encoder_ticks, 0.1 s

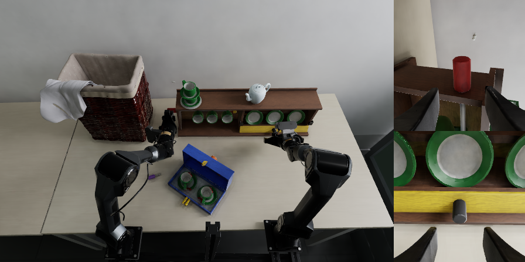R joints -13 105 -39 -20 -21 10, 410 -363 79, 76 -4 -65, -5 -100 1, 43. L joints -32 112 -55 -43 -39 -65, 471 121 167, 95 -6 -31, 31 -1 95, 43. Camera -158 4 998, 55 0 -83, -3 -100 -3
1904,3245,1601,1820,1805,2161,43,1681,3319,1425,1562,1603,1305,43

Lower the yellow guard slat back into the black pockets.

1909,3264,1586,1833,1801,2154,42,1681,3319,1425,1562,1603,1305,44
